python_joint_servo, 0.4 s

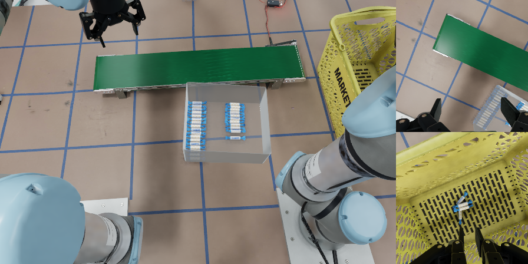R joints 44 -93 110 -107 -89 -115, 410 -603 214, 0 1 -100, 93 -37 0, 21. L joints -96 -90 -89 -91 93 -32, 477 199 342, -1 5 -100, 43 -90 -5, 89. Camera -38 20 897, 39 -2 -92, -6 -100 -1
right.servo_j([0.761, -1.630, 1.926, -1.868, -1.560, -1.999])
right.gripper.move(0.021)
left.servo_j([-1.675, -1.567, -1.548, -1.592, 1.623, -0.558])
left.gripper.move(0.089)

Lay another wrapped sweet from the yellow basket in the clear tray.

right.servo_j([0.695, -1.465, 2.167, -2.273, -1.561, -2.065])
